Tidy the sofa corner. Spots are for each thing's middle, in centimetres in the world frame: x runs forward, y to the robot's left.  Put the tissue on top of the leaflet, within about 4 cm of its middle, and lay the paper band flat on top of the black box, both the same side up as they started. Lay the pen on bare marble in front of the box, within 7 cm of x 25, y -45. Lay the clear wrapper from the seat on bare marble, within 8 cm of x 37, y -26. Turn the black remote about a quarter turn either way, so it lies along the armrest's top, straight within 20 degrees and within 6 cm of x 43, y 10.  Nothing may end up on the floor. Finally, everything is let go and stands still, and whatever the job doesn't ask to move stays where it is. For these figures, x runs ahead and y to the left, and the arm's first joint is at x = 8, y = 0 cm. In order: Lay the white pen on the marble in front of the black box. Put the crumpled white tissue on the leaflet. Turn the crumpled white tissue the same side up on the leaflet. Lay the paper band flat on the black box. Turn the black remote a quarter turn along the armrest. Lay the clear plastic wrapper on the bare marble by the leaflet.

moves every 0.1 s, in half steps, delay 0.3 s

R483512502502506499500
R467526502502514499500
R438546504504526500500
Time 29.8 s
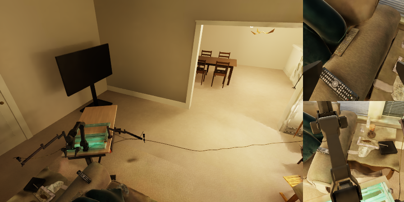C531 R292831520507564423400500491086

R420560508506532499500
R400570509508540498500
R393576509508542498500
R389580511508544498500
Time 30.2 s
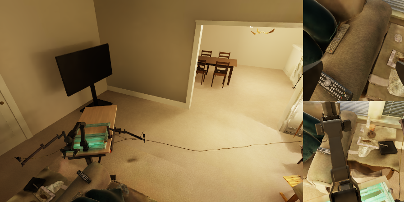C531 R281840521496567425400501507086

R388582512508544498500
R388580512508544498500
R388580512508544498500
R398572510505540497500
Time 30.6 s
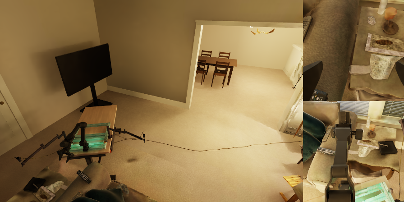C531 R259856524475571434407501536086

R406566508505534497500
R433548507504524498500
R453532505502518499500
R478514501500510500500
